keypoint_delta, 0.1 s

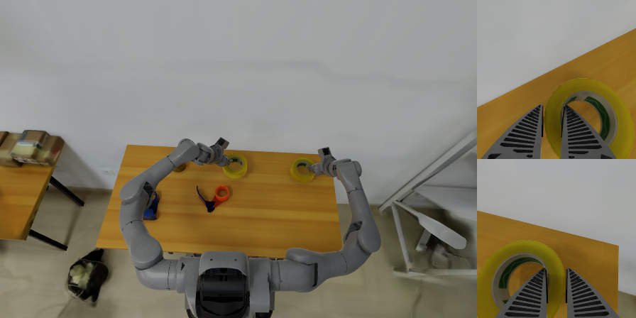R 413 1291 739, -12 85 52, 97 0 23, 31. L -44 1275 772, 32 84 43, 81 0 -59, 32. Camera 1378, 1 86 52, 100 -1 0

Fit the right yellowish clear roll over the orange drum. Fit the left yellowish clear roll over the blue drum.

R470496495524500505464500493 L471489482473501520525501482
